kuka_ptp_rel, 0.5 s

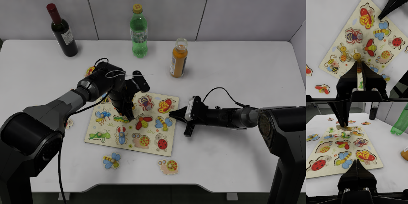R joints 8 130 -53 -78 -54 20, 361 -77 17, 23 85 -46, 96 -27 0, 0. L joints -31 118 -86 -5 57 35, 358 84 65, 1 -10 -99, -88 -47 4, 11. Camera 9 -3 847, 44 0 -90, 1 -100 1

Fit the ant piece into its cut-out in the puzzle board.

R: PTP_REL {A1 0.06, A2 0.02, A3 0.07, A4 0.01, A5 -0.03, A6 -0.10}
L: PTP_REL {A1 4.08, A2 6.93, A3 -8.32, A4 -2.31, A5 2.95, A6 11.56}
L: GRIP(0.0)
